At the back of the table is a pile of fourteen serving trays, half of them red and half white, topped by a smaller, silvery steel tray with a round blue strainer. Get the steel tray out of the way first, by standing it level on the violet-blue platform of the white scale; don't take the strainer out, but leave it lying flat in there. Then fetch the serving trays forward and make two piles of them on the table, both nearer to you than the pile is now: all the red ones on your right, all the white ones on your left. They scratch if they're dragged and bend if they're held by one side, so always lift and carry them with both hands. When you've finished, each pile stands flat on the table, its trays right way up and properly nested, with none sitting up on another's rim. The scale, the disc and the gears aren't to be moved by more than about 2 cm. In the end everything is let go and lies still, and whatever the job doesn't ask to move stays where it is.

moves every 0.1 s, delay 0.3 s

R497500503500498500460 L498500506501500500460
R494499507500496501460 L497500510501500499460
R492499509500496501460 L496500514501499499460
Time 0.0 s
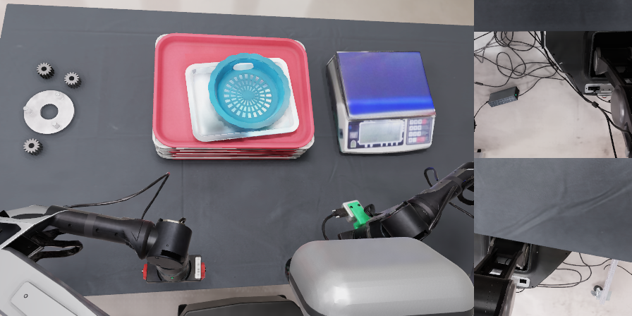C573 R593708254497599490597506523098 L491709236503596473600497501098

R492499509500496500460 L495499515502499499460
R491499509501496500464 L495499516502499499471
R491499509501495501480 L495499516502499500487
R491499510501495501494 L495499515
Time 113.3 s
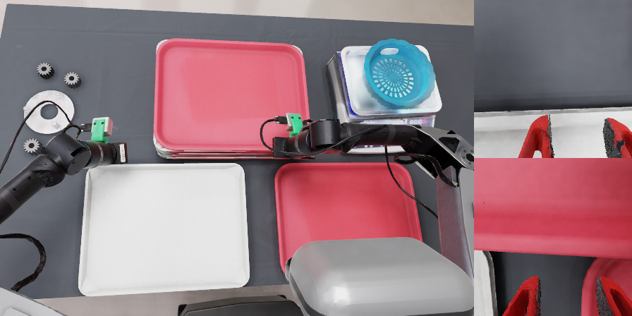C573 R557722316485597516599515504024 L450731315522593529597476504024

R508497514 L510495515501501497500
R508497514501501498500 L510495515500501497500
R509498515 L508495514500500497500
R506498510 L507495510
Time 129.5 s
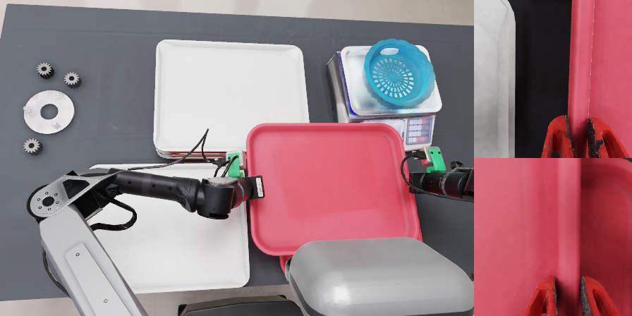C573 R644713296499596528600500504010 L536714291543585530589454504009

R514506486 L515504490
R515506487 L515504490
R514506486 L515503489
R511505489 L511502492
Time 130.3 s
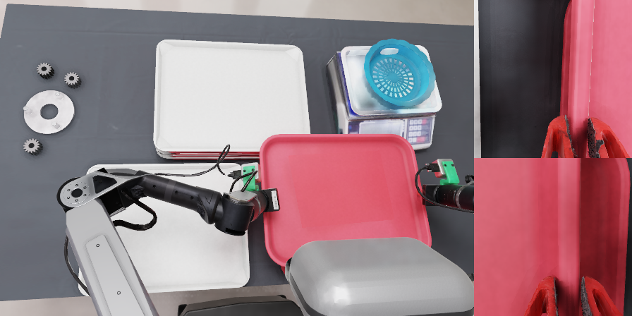C573 R653715289499596528600500503010 L545716284543585530589454504009

R514506487 L515504490
R511505489 L511503492
R510508491 L510505493
R510511491 L511508493
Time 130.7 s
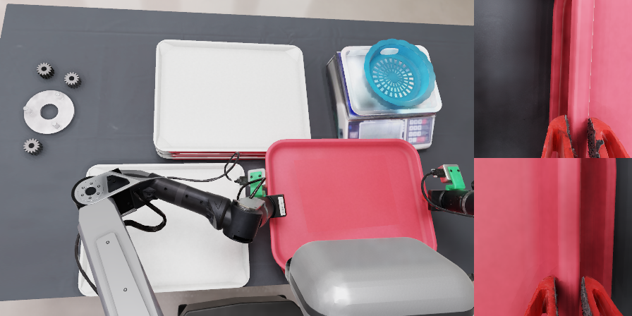C573 R657716286499596528600500503010 L549717281543585530589454504009

R511513489 L513511491
R512513488 L513511491
R512513488 L513511491
R512513489 L513511491
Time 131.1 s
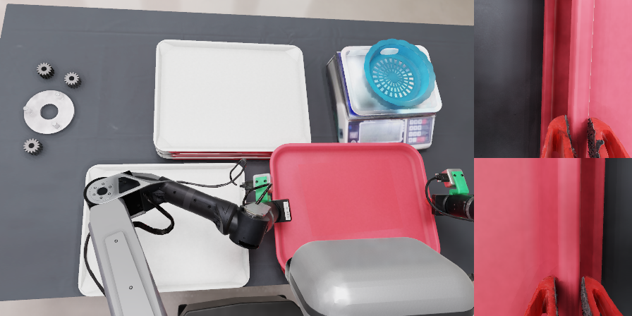C573 R660719283499596528600500504010 L553720278543585530589454504009

R512514489 L513511491
R509511491 L510508493
R507512492 L508509494
R506514494 L507512496
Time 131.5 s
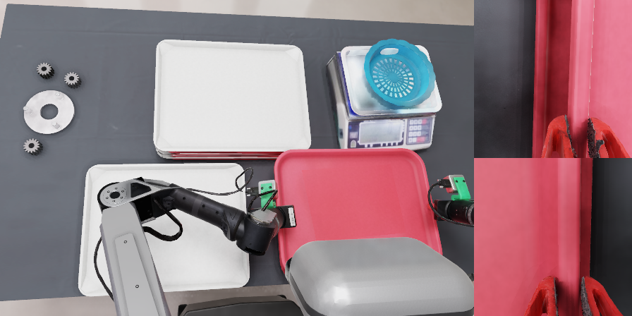C573 R664722281499596528600500504010 L556723276543585530589454504009

R507517493 L507515495
R505514494 L506511495
R504514494 L504512496
R504516495 L504514498
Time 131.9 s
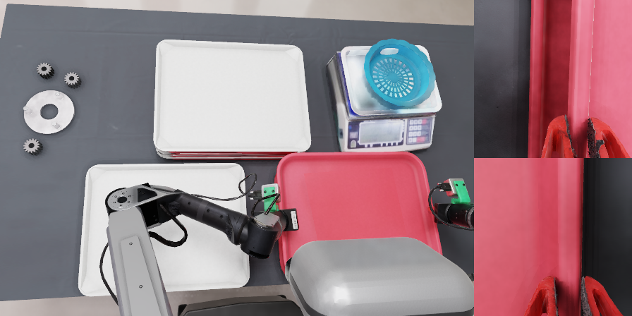C573 R666726279499596529600500503010 L558727275543585530589454504009

R505519495 L504516497
R504519495 L503516496
R504517495 L504514497
R504515495 L503513497
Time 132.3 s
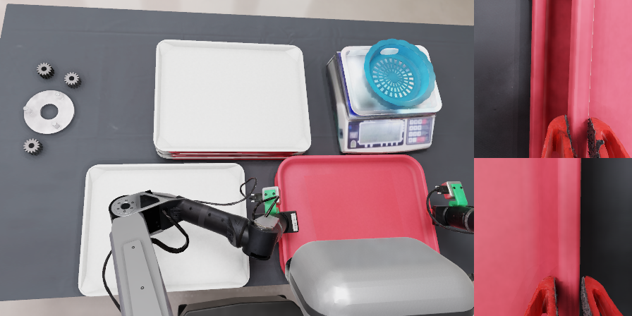C573 R667730279499596529600500503010 L559731274543585530589454504009

R504514495 L503512497
R504514495 L503511497
R504513495 L503510497
R504511495 L503509498
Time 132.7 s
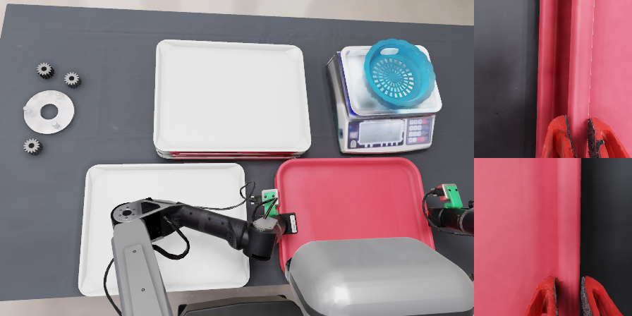C573 R668735278499596528600500503010 L560736273543585530589454504009

R504510496 L503508498
R503510496 L503507498
R503507497 L502505498
R503507496 L502504498
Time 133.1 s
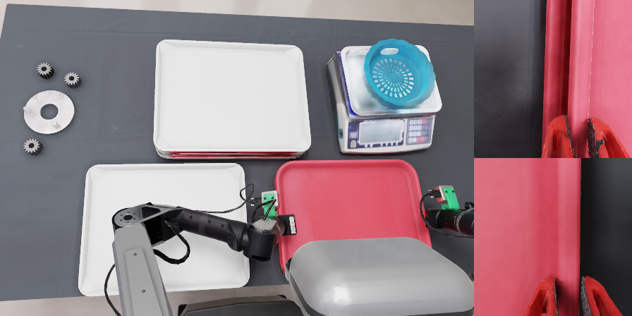C573 R668738277499596528600501503010 L561739273543585530589454504009

R503507497 L502505499
R503507497 L502505499
R503507497 L501505498
R502507497 L501505499
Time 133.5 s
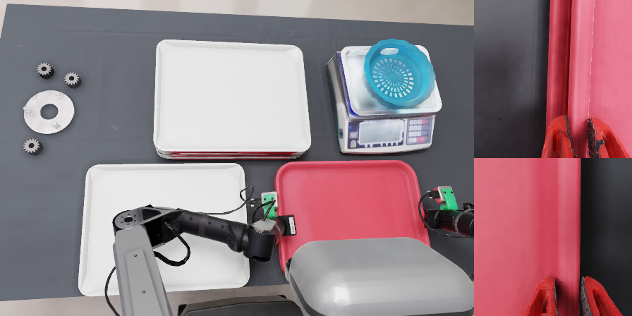C573 R669740277499596528600501503010 L561741273543585530589454504009

R502507497 L501505499
R503506497 L501505499
R503506497 L501504499
R502506497 L501504499
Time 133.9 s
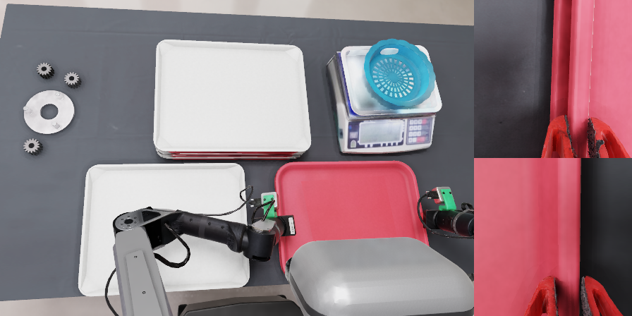C573 R669742277499596528600500503010 L561743273543585530589454504009

R502506497 L500504500
R502506497 L501504499
R503505497 L501504499
R503505497 L501504499
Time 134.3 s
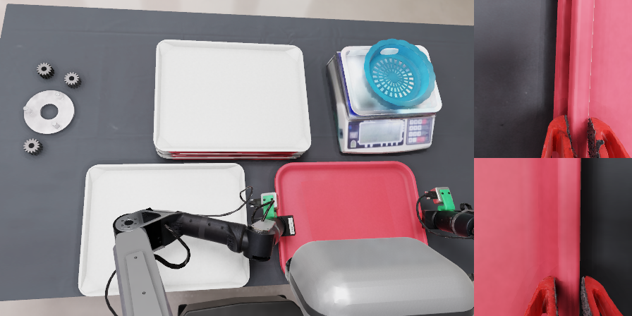C573 R669743277499596528600500503010 L561744273543585530589454504009

R503505497 L501504499
R502506498 L501504499
R502506497 L500504499
R502505497 L500504500
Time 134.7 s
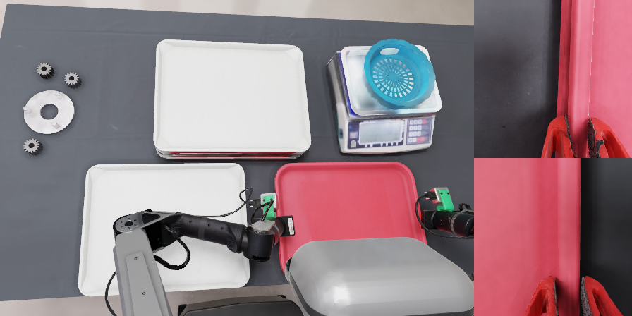C573 R669744277499596528600500503010 L561745273543585530589454504009

R502504497499500500515 L501503499500500500517
R502504497499500500515 L502502498499500500517
R502503497499500500513 L501502498499500500513
R501503497 L500502498
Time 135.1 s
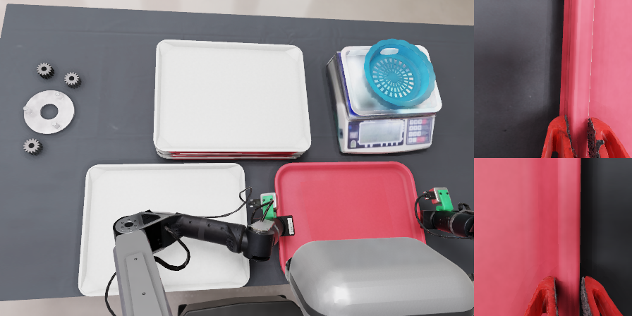C573 R669744278499596528600500503011 L561745273543585530589454504010

R500502498 L500502498
L500502499
hold
hold
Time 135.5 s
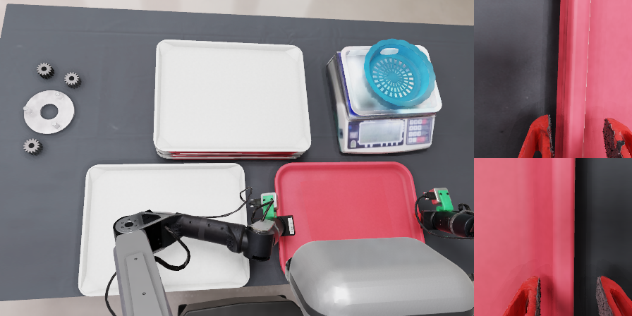C573 R670745277499596528600500503024 L561745273544585530588453504024

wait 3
R500494500 L499494500
R499488501 L499488500
R499484502 L499485502
R497485505 L496486507
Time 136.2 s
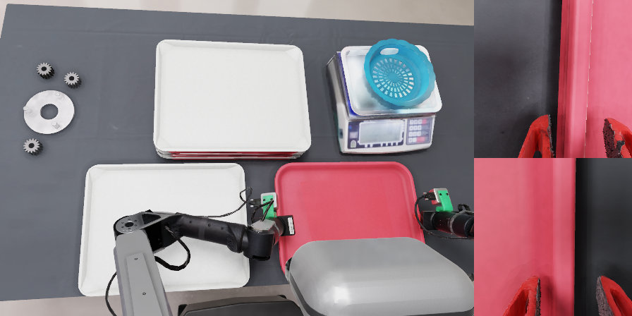C573 R669745277499596527600500504024 L561745273543585530589454504024

R494488507 L492489510
R493491507 L492492510
R491493508 L489494511501499501500
R489494509500501501500 L489495510
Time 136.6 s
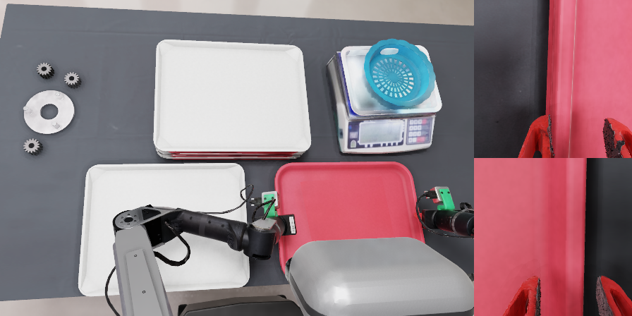C573 R668741278498596527600500504024 L561741274544585529588454504024

R485494511 L488494513501500502500
R485493511 L487494513
R485493511500499501500 L488494514
R486493511 L487495514501500501500
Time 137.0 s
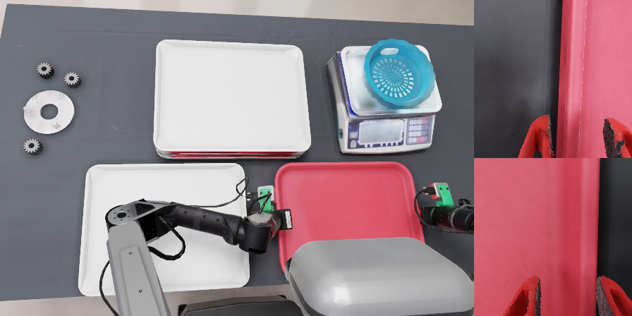C573 R665739280499596527600501503024 L557739277542586529589455504024

R486494511 L487495514501499502500
R485494511500500501500 L487494514
R490495507 L492496509
R490495508 L491497509501500502500
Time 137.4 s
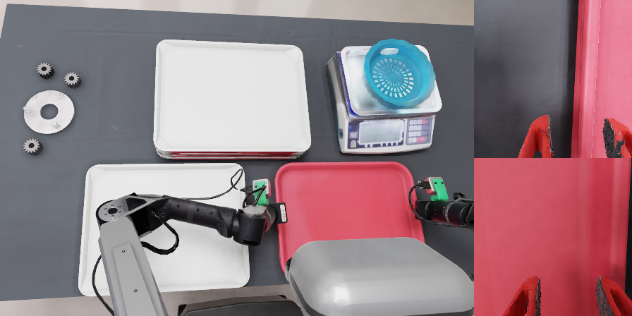C573 R660737284498596527600501504024 L553737281541586529590456504024

R490494508500500501500 L490496510
R486494510 L488494514
R487493511 L486494515501499502500
R486493511499500501500 L486495514
